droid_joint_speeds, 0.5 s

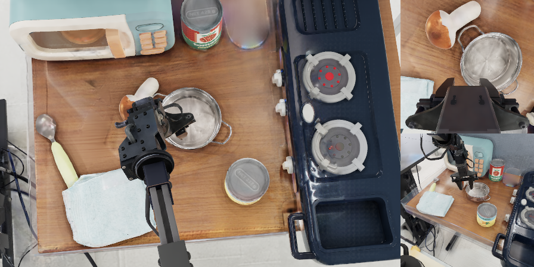R joints 11 19 14 -11 52 -7, 344 40 64, 9 -12 -99, 38 -91 15, 35. Camera 151 2 992, 20 -1 -98, -6 -100 0

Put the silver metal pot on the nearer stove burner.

[-0.01, 0.13, -0.17, 0.07, 0.06, -0.13, 0.39]
